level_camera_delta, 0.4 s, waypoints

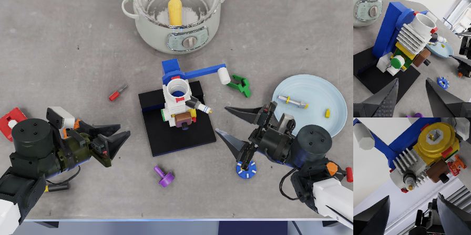R 104 701 306, -85 8 52, -28 76 -59, 55. L -118 690 277, 76 36 54, 65 -48 -60, 33. Camera 878, 0 91 41, 100 0 0

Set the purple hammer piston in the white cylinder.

R511494488562496457525 L519542497432481498499
